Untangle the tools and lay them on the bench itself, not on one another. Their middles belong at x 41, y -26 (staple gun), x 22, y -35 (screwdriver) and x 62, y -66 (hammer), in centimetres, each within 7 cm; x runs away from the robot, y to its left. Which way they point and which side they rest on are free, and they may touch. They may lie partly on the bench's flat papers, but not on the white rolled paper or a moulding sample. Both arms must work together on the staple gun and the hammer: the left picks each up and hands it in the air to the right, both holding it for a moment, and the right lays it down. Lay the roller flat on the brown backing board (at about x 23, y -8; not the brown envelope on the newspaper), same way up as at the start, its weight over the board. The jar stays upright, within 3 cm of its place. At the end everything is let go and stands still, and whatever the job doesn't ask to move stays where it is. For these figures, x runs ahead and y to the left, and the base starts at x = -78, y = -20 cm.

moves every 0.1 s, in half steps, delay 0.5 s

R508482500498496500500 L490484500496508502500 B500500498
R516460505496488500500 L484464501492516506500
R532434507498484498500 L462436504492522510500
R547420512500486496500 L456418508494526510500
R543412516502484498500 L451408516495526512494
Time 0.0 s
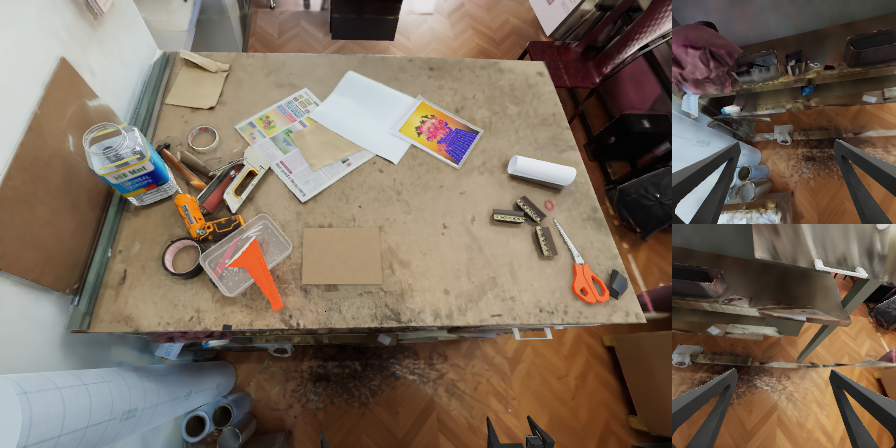C567 R620732214506556583599485503099e632706097 L485732207487555582599516504100e483706090

R535412518502482498500 L453408514495526512494
R539414514500484496500 L455414512494526510494
R539416514498484496500 L453416510492526510500
R539416514500482496500 L453418512491524512500
R541416514500482496500 L451418512491524512500
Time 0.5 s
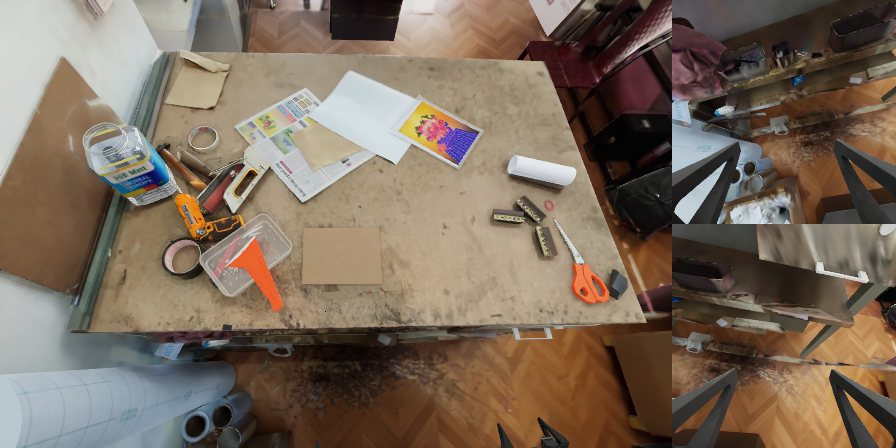C567 R624724213496562578598488515099e641703098 L481727204501566575597517485098e472702091

R542420510498484496500 L456424508492526510494
R539420512498484496500 L452430508489524512494
R539422512498484498500 L452436506487524511494
R543424512498486498500 L458438506487526511500
R546430510496486496500 L456438504485524511500
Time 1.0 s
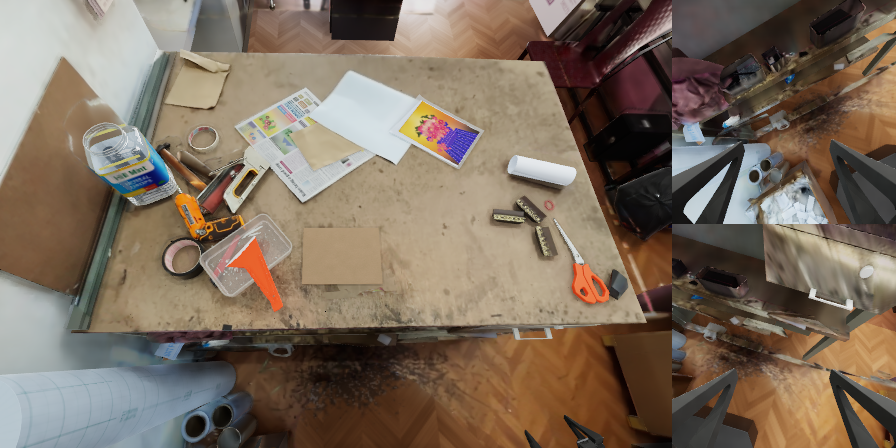C567 R632708214483566574595490531099e654695104 L473710204515574565590518459091e454690097

R544432510494484496500 L454438504485524511500
R544430510494486498500 L454438506486524509495e442390537
R543430512494486498500 L452440504486524509495e444382535
R540438508494484496500e557416525 L440444499483524517494
R542438510494486496500e561406521 L450442502483522511500
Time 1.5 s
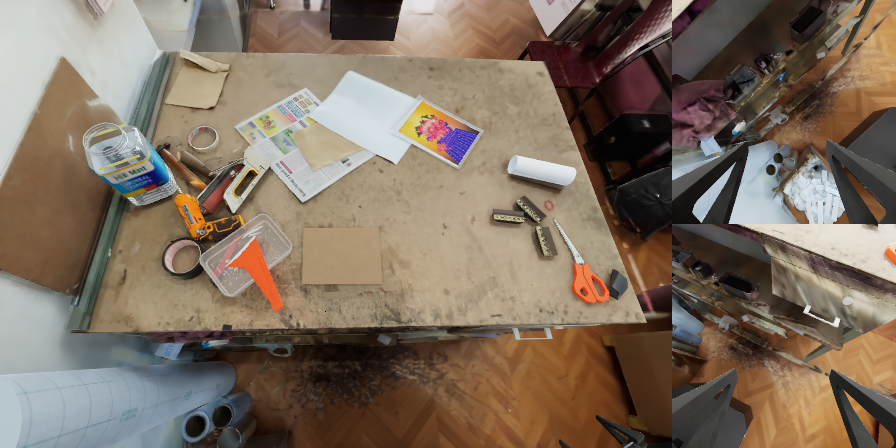C567 R639691214471568567589492546099e666685110 L465694204525582552576517437082e441675106

R548438504492486494500 L456444504484522509500e480398541
R544436508492486498500 L454446502484522509500e482384539
R542438508492486498500e537408524 L438440497483520513495
R546440508492486498500e539400520 L438442497483518513495
R552444504492488494500 L446450498483516513495
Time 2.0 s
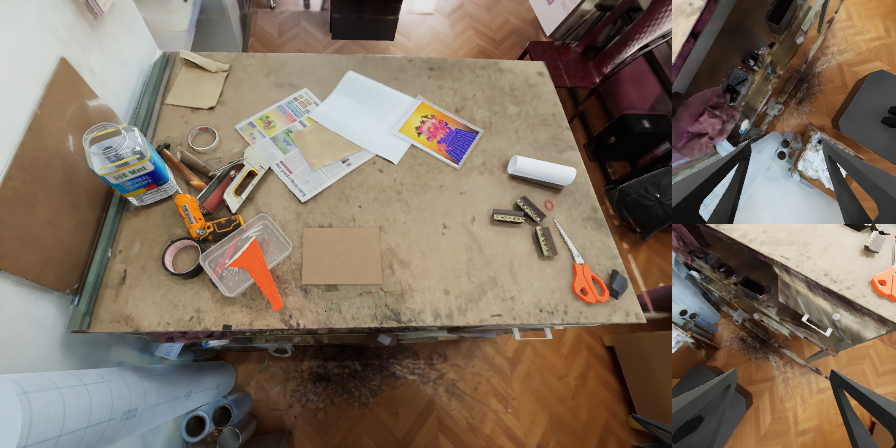C567 R646675215461571558581496559099e677670117 L456679203530589534556512418075e430651115

R544448508494490498500 L444454493483516513500
R524474505496496498500e509454512 L454474496489506512500
R514490507e510470500 L468492501494498510500
R512502497 L494504500
R506496500 L504502502
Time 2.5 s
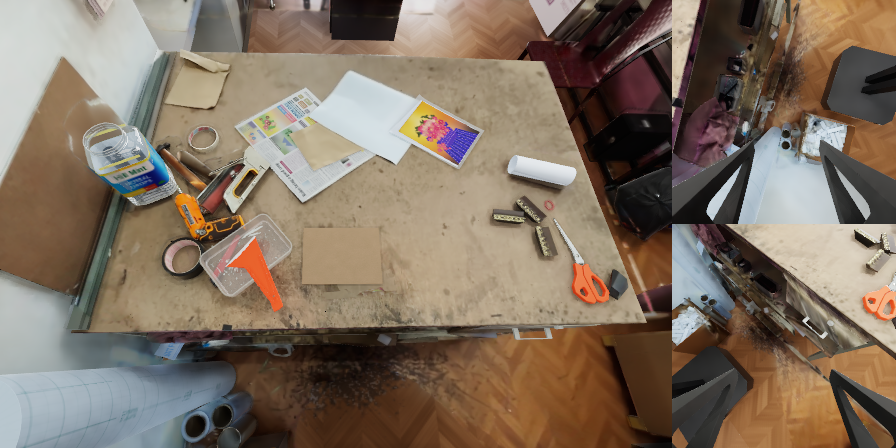C567 R654659215453575547570499572099e686650122 L450665203533593515533504406069e428626126

R506496500 L504496502
R506496500 L504496502
R506496500 L504496502
R504496500 L504496502
L502496502
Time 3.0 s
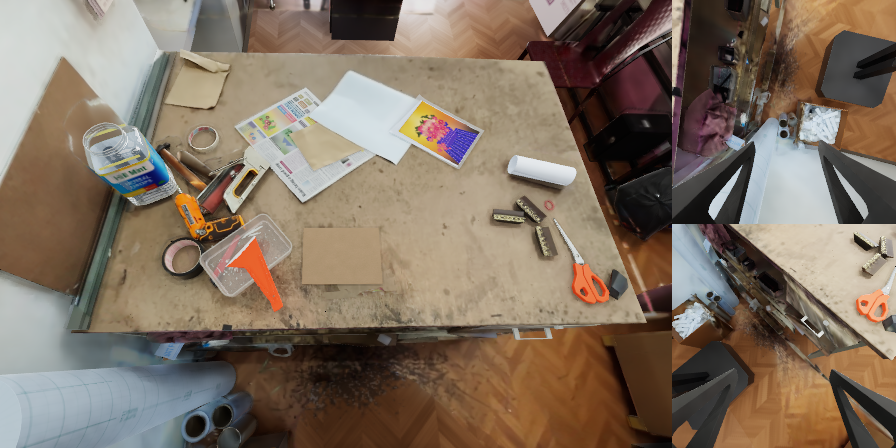C567 R658655216452576543567501574099e688643124 L443660202529596508529499404067e431611131

hold
B505500500
B510500500
B515500500
B519500500
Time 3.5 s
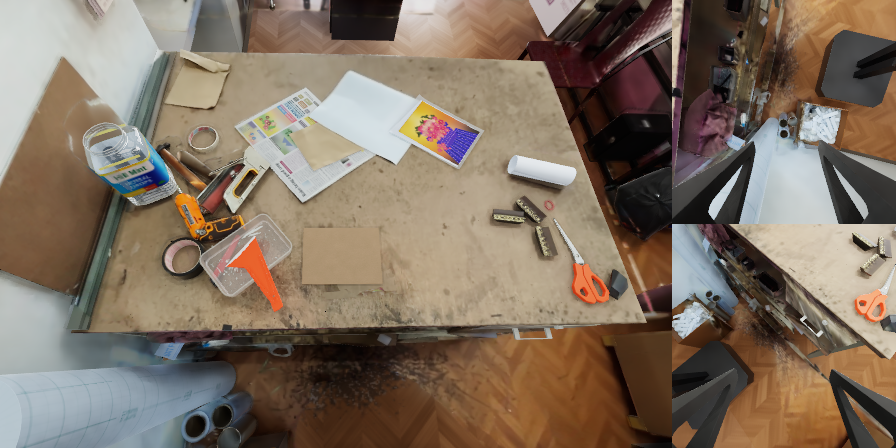C567 R658654216452576544568500574099e688643125 L444660203528596508529499404067e431611132

B521500500
B521500501
B521500501
B521500500
B521500500
B521500500
B521500501
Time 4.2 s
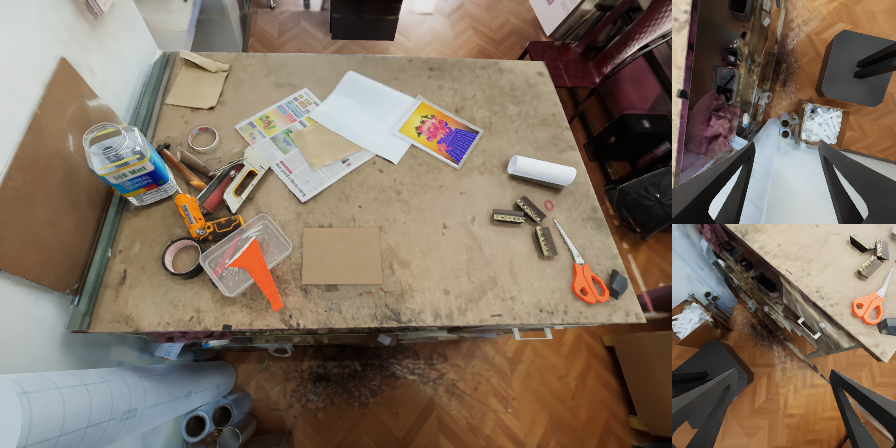C567 R658654220452576544568500574099e688643128 L443660207528596508529499404067e431611135

B521500501
B520500501
B520500500
B520501500
B521501501
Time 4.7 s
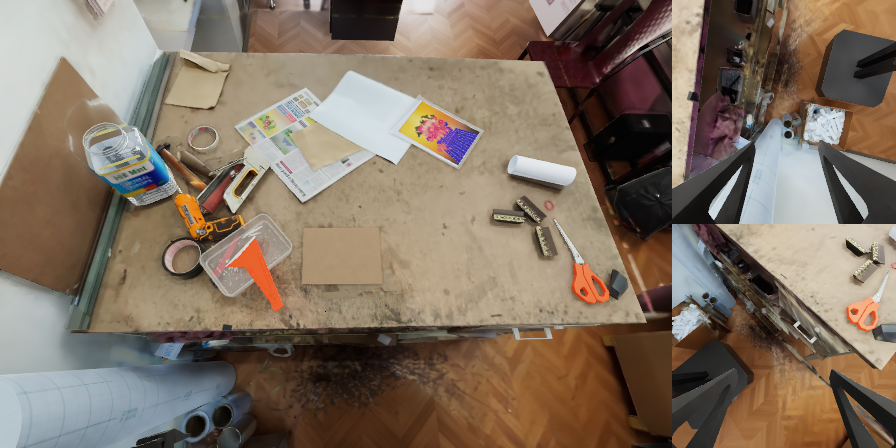C567 R658654226452576544568500574099e687643134 L443660213528596508529500404067e431611142

B521501501
B521501501
B521501500
B521501500
B521501500
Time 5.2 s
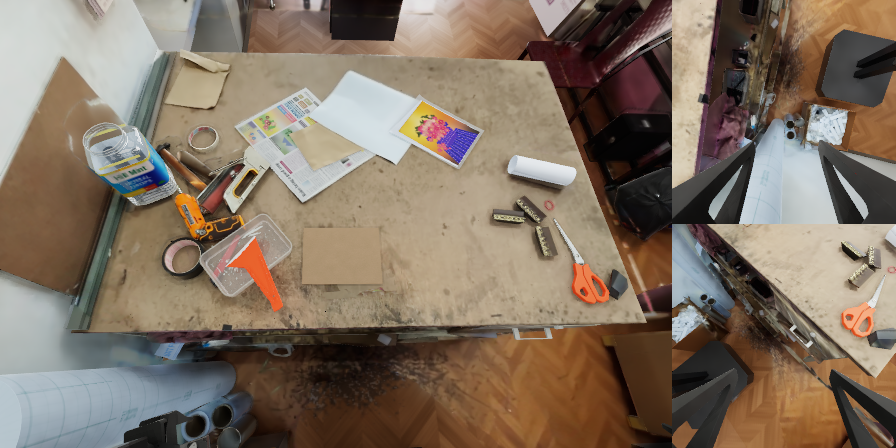C567 R657654233452576544568500574099e687643141 L443660219528596508529500404067e430611148

B521501501
B521501501
B521501501
B521501501
B521501500
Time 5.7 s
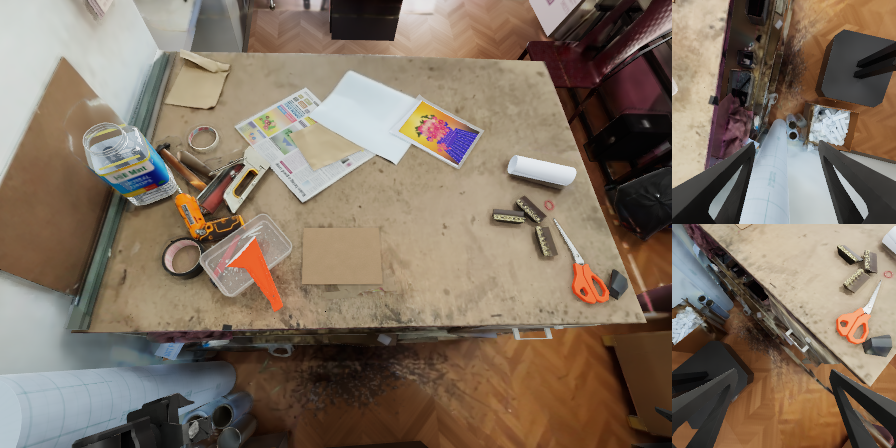C567 R657654239452576544568500574099e687643147 L442660225528596508529500404067e430611154

B521501500
B521501501
B520501501
B520501501
B520501500
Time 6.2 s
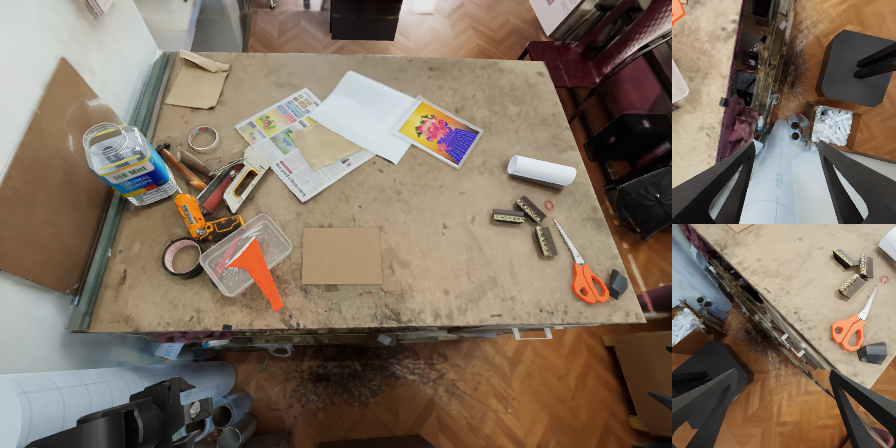C567 R656654245452576543567500574099e686643153 L442660231528596508529500404067e430611160

B521501500
B521502501
B521502501
B521502500
B521501500
